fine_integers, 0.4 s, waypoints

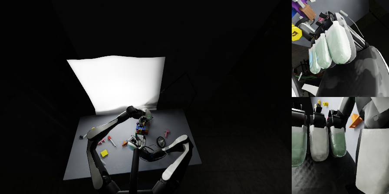R 344 33 128, 57 -3 -82, -11 -99 -4, 9, tips 44 87 62, 47 56 70, 19 76 -1, 32 72 -13, 47 73 -29. L 409 -36 270, -43 8 -90, 53 -78 -32, 18, tips 15 -92 65, 20 -51 71, 9 -76 -4, 27 -74 -14, 44 -77 -30. Camera -43 -41 1200, 63 -2 -78, -2 -100 1
34359,3328,12806,-29830,1816,-9363,860,4399,8705,6196,4725,5624,6951,1925,7598,-115,3202,7218,-1304,4660,7274,-2868,40879,-3601,27050,-27209,-9148,5724,1777,1526,-9244,6464,1975,-5101,7073,897,-7585,-430,2715,-7421,-1410,4442,-7715,-2966

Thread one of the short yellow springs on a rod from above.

34355,3306,12789,-29836,1816,-9377,0,4411,8739,6198,4725,5625,6951,1925,7598,-115,3202,7218,-1304,4661,7274,-2867,40411,-3446,26097,-27233,-9150,5749,0,1524,-9266,6470,1975,-5098,7075,896,-7585,-430,2715,-7421,-1410,4441,-7714,-2967
